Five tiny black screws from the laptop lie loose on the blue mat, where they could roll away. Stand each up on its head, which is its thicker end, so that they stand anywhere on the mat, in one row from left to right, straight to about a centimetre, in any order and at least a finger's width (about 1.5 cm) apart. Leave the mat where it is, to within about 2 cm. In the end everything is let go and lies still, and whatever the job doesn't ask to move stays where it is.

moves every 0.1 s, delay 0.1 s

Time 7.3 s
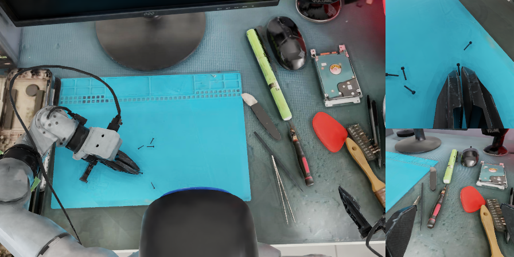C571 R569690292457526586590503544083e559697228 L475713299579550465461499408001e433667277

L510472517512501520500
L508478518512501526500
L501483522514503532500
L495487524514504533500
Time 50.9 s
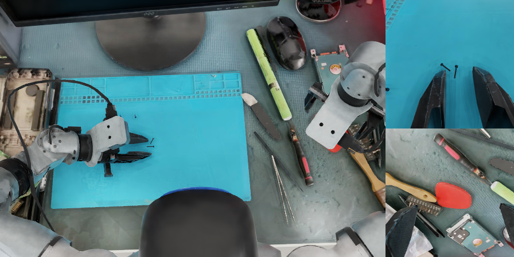C571 R559689314496599490421503561082e575642276 L480714311585550515519498402023e429659273

R499496503 L498505502
R499496503 L498504501500499501478
R499496503 L497504500499499501478
R499496504 L498504498498500501490
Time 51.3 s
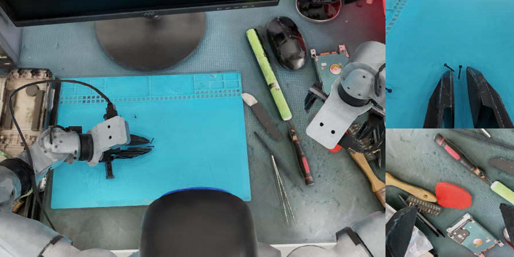C571 R559689314496599490421503561082e575642276 L480714312586548517519500402006e429661274

R499496504 L498504498
R499496503 L497504498
R498497503 L497504498
R498497503 L497498498
R498496503 L497492498
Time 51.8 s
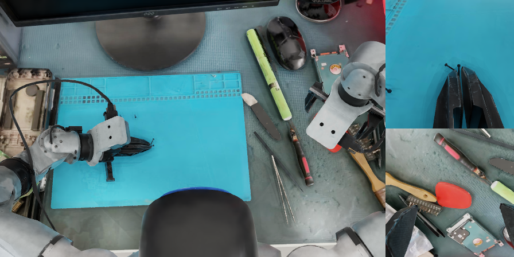C571 R559689314496599490421503561082e575642276 L480714312586549516519500402001e429660274

R499496503 L492476504496504504500
R499496503 L489463510494510506500
R499497503 L490468518490512517500
R499497504 L494479523487512526500
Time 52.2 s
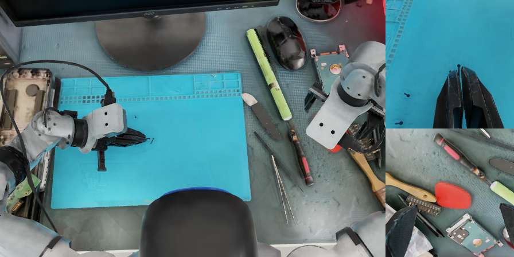C571 R559689314496599490421503561082e575642276 L478706314583555507510498400001e431654275

R499496504 L501488521487509534500e528478529
R499496503 L501492518489505537500e533479528
R499497503 L505491514494502539500
R499497503 L508490513497501539500
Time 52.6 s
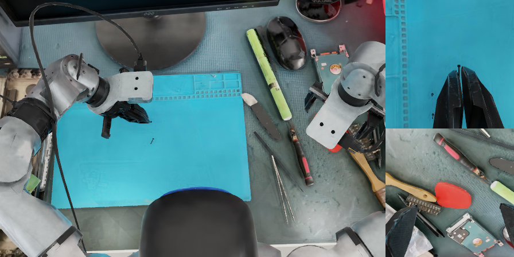C571 R559689314496599491421503561082e575642276 L481701320555582488498487401001e442646284

R499496503 L507492509500501540500
R499496503 L502495507501500540500
R499497503 L499497506505501540500
R499497503 L496498508508501539500
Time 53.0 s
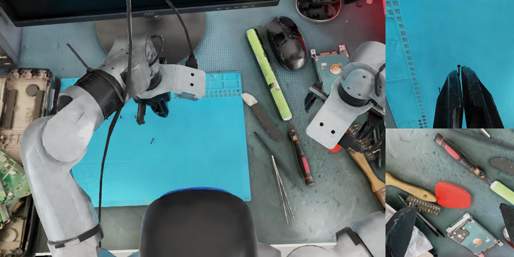C571 R559689314496599491421503561082e575642276 L488699322512598485495486401001e461639290

R499496503 L489500510510504538500
R499497503 L483501513512507538500
R499497503 L476503516512508533500
R499497503 L473504518512509529500e518513502
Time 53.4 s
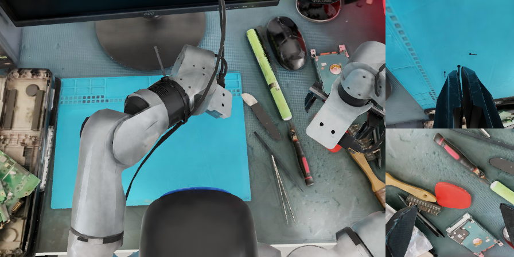C571 R559689314496599491421503561082e575642276 L488702322468595496488492401001e479639291

R499496503 L473505519510507522500e507513503
R499496503 L477506516508507518500
R499497503 L483502513507505512500
R499497503 L484500512506503509500
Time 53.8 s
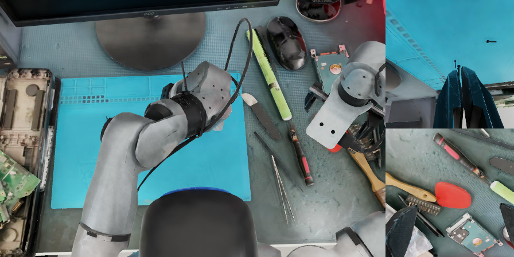C571 R559689314496599491421503561082e575642276 L483706325448585507479495402001e484644292

R499497503 L487497510505501506500
R499497503 L490496508504500505500
R499497503 L491494508504499503500
R499497503 L492494507504499503500
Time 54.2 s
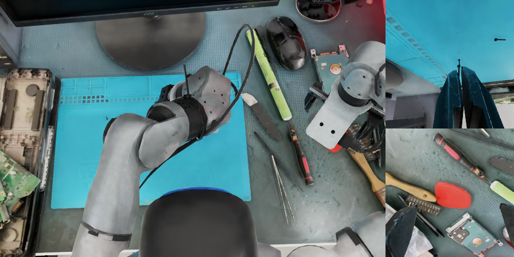C571 R559689314496599491421503561082e575642276 L482707326445583510476496403001e484645292

R499497503 L491493507504499503500
R499497503 L492494507504499503500
R499497502 L492494507503499503500
R499498502 L492493508504498502500
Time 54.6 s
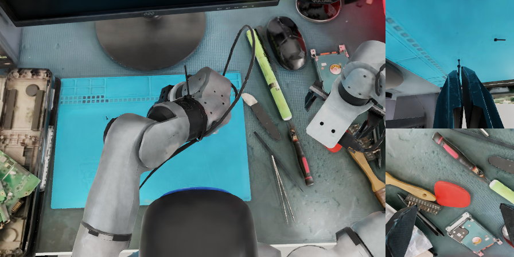C571 R559688314496600491421502562082e575641276 L482707326445583511476496403001e484645292

L492493508504498502500
L492493508504499502500
L492493507503499503500
L492493507503499503500
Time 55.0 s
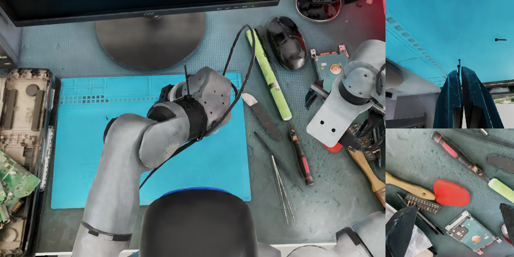C571 R559688314495600492421501562082e575641276 L482707326445583511476496403001e484645292

L492493507504499503500
L492493508504498502500
L492493508504498502500
L492493507504498502500
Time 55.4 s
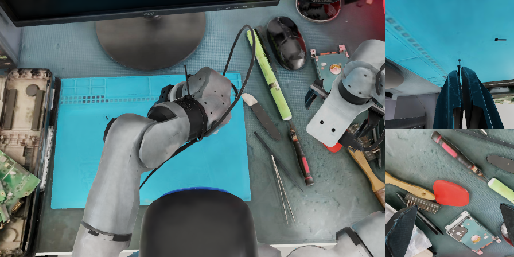C571 R559688315495600492421501562082e575641276 L482707326445583511476496403001e484645292

L492493507504499502500
L489496508504499502500
L487499508504499502500
L485502509505498502500
L485505508505498503500
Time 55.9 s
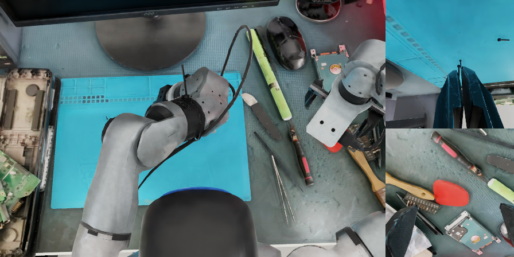C571 R559688315495600492421501562082e575641276 L481708327445583511476497403001e483645292

L487505508505498503500
L489504508504499503500
L491502508504499503500
L492500508504499503500e495507503
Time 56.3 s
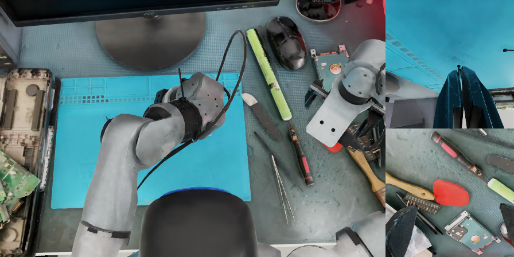C571 R559688315495600492421501562082e575641276 L479712326445583511476498403001e483648293

L492497508504499503500e494505503
L493495509504499502500
L493495508504499502517
L493495508504499502517
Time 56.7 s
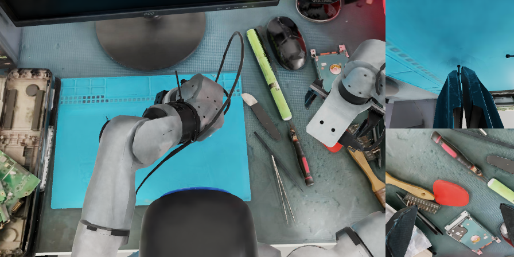C571 R559688315495600492421501562082e575641276 L479714327444582512476498403003e482650294

L493495507504499502512
L493494507504499502500
L493494507503499502500
L493494507503499502500
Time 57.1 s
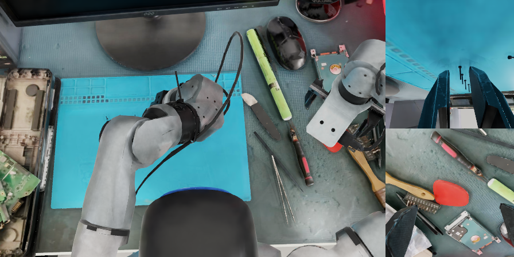C571 R559688315495600492421501562082e575641276 L479714327445582512476499403016e482650294

L493494507503499502500
L493489507503499502500
L493485507503499502500
L493476507503499503500
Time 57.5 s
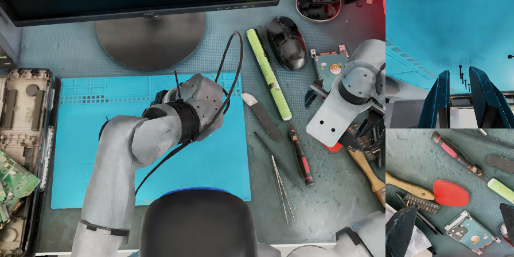C571 R559688315495600492421501562082e575641276 L479713327445582512476499403016e481649294

L493471506503499503500
L499467507505497495506
L503465508508493488506
L508470509509490476500
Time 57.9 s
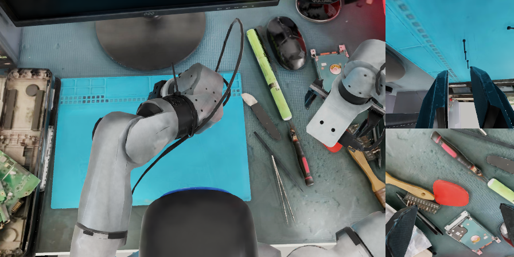C571 R559688315495600492421501562082e575641276 L479704329447584514478502402020e479644293

L511475511511488470500
L507483512511489465500
L505487512511491465500
L499493510512493464500
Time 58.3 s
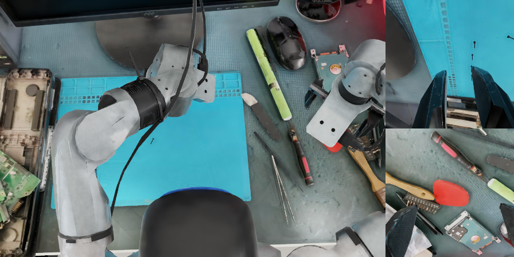C571 R559688315495600492421501562082e575641276 L482698331479596517496516401022e466639291

L499497508512495464500e439519485
L499500505513496464500e439527479
L502498505516496464500
L503494503518495464500
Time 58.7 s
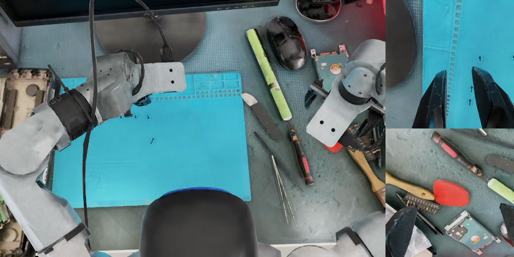C571 R559688315495600492421501562082e575641276 L478700333519595527516524404022e444645286

L506494499518494463500
L508492495518492464500
L509489492519490465500
L512486486518486466500
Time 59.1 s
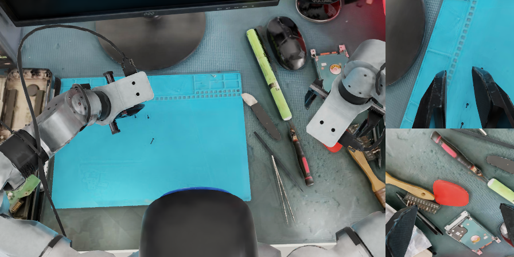C571 R559688315495600492421501562082e575641276 L476703331549574545539528412022e430654273

L513485483516483466500
L514484477510478469500
L512484472505474472500
L508497467496473480500
